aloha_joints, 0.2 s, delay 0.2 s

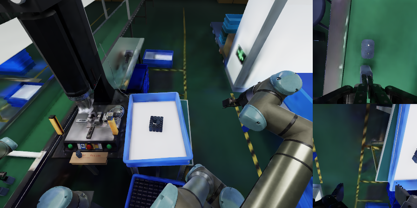R joints 45 -127 111 -95 -70 -40, 376 -438 444, 47 2 -88, -1 100 2, 88. L joints 148 -79 124 -136 -91 58, 132 840 69, 1 1 -100, 0 100 1, 4. Camera -115 -68 997, 67 2 -74, 1 -100 -1
[2.576, -1.376, 2.169, -2.369, -1.581, 1.016, 0.04, 0.794, -2.218, 1.939, -1.661, -1.221, -0.702, 1.00]

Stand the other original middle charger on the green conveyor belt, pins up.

[2.577, -1.368, 2.172, -2.379, -1.581, 1.015, 0.00, 0.794, -2.218, 1.939, -1.661, -1.221, -0.702, 1.00]
